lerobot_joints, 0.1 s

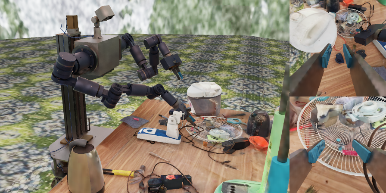R joints 153 -116 7 24 24 -44 -122, 647 -12 45, 69 19 -70, 27 -96 0, 61. L joints -129 -108 134 -117 3 122 -28, 506 185 266, 59 -20 -78, -33 -94 0, 26. Camera 950 -1740 846, -32 88 -34, 94 34 0
{"right_j1.pos": 153.3, "right_j2.pos": -116.5, "right_j3.pos": 6.9, "right_j4.pos": 24.4, "right_j5.pos": 24.3, "right_j6.pos": -43.9, "right_j7.pos": -122.3, "right_grip.pos": 66, "left_j1.pos": -129.2, "left_j2.pos": -107.8, "left_j3.pos": 134.1, "left_j4.pos": -116.6, "left_j5.pos": 3.5, "left_j6.pos": 122.3, "left_j7.pos": -27.8, "left_grip.pos": 28}

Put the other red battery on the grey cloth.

{"right_j1.pos": 154.0, "right_j2.pos": -116.6, "right_j3.pos": 7.8, "right_j4.pos": 24.2, "right_j5.pos": 25.7, "right_j6.pos": -45.8, "right_j7.pos": -122.7, "right_grip.pos": 67, "left_j1.pos": -129.2, "left_j2.pos": -107.8, "left_j3.pos": 134.1, "left_j4.pos": -116.6, "left_j5.pos": 3.5, "left_j6.pos": 122.3, "left_j7.pos": -27.8, "left_grip.pos": 26}
